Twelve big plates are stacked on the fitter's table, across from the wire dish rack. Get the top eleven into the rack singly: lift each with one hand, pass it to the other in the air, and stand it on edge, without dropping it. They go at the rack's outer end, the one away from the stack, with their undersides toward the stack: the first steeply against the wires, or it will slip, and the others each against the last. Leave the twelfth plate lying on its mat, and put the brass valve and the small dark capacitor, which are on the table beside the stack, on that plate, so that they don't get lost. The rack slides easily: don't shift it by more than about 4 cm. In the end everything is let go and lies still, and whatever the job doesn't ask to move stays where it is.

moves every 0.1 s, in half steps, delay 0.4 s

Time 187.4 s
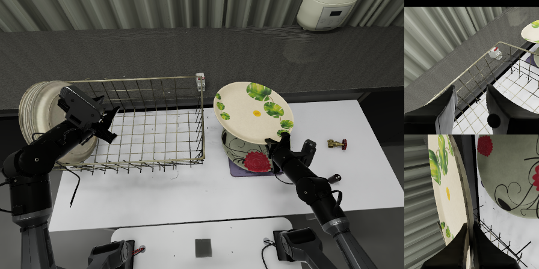C562 R555661326474550583497585448002 L443614328531539587575546453039

R450388546528484505498 L511508513513500523507
R436382549526480505498 L520510511515502527500
R454392542528488507498 L507504514513498521500
R452396542528488507498 L507504516515500521500
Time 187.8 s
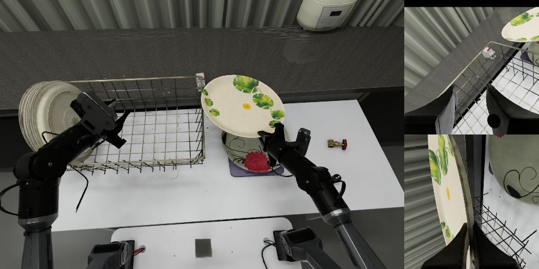C562 R548653330464548580503586449002 L450615326534540585568552448042

R442398543526484507498 L513506515515502523500
R428396547524478507498 L523508513517504525500
R420398546524476509498 L525508513519506527506
R418402546522476509498 L527506513521506527506
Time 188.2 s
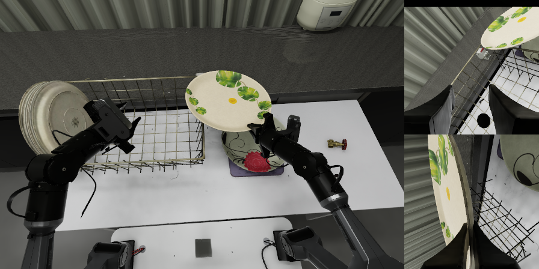C562 R538648333454550574511586449002 L456617325537541583558560445045

R418404544522476511498 L527504513521506525500
R416410542520476511498 L527504513523506525500
R414412540519476513498 L529504513523506525500
R416414536519478515498 L527502513523506523500
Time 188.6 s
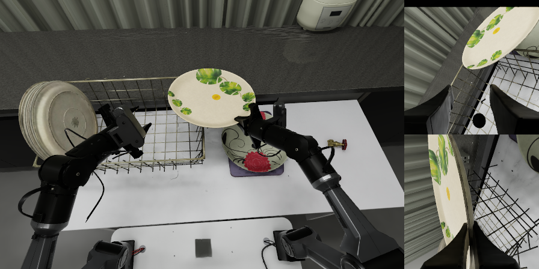C562 R525644338443552564522584450002 L464621322541543581545567441050

R439412527521486517498 L515496519521502517500
R447414524519490517498 L511494521521500515506
R451414522519492519498 L509494520521500515506
R451416520517492519498 L509496522519500515500
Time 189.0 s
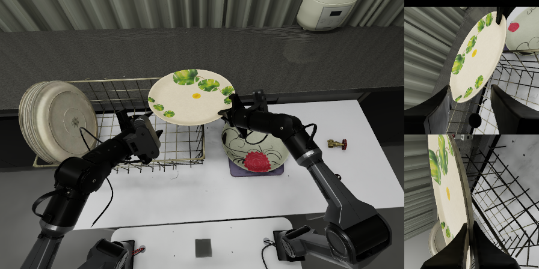C562 R512645343435556551533581452002 L472624319544545578531574441050

R457418516517492519498 L507494524519500513500
R461420510517494519498 L505492524520500511500
R468422509515496519498 L505492526520498509500
R470422507515496521498 L503492528520498511500
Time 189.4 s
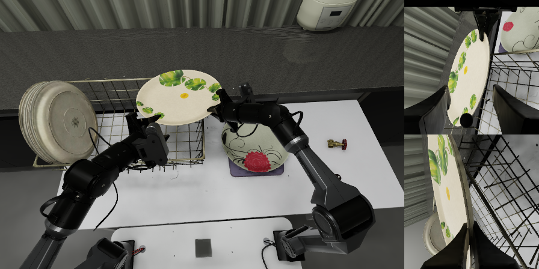C562 R505645346431557545538581455002 L476625318545545577524577441055

R470422507515498521498 L503492528520498511500
R470424505515498521498 L503492528518498509500
R470424505513498519498 L503494528518498509500
R476424503513498519498 L501492530518496509500
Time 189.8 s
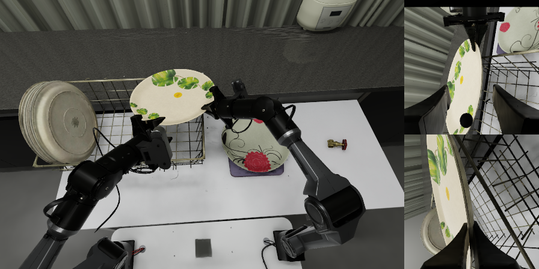C562 R501645347430558541540580456002 L478626317546545577520579442055

R482424501513500521498 L499492530518496507500
R488424499513502521498 L497490532518494507500
R488424499513504521498 L495490532516494505500
R488424499513504519498 L495488532516494505500
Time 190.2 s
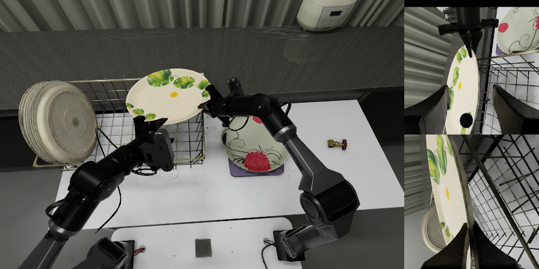C562 R498645348428558539542580458002 L479626316546545576517580442055

R490424500513504521498 L495488532516496505500
R490428500513504519498 L495488528516496505500
R492436500513504517498 L493488520514496505500
R498446502514504511498 L493492512510496504500
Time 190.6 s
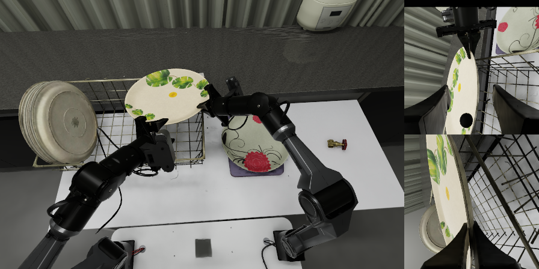C562 R498645348428558539542580458002 L479627317546545576517580442056

R500462502510502506498 L494494506506498502500
R502482502506500502498 L498498502
hold
R502504502
